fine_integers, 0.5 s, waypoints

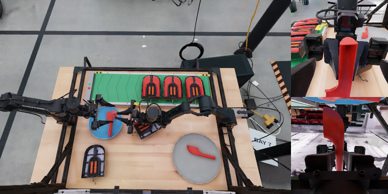R -10 154 150, 6 99 9, -100 6 -3, 18. L -11 178 187, -2 -97 -24, -100 2 0, 79. Camera -299 3 1034, 41 1 -91, 1 -100 0
-994,15364,15006,-11138,11492,11873,1840,-1096,17774,18717,13678,-13961,10783,7886

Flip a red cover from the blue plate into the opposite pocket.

-1446,11143,15799,-12451,11964,11383,1372,-1094,17773,18717,13677,-13961,10782,7975
